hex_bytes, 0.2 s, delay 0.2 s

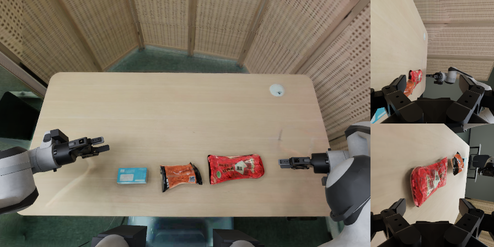R 386 808 138, -88 47 6, -47 -88 0, 85. L -291 709 193, 94 14 30, 13 -99 5, 85. Camera 903, 0 93 36, 100 0 0

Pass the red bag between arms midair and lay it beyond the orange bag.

7F97FC802800800800000800800800800800800009
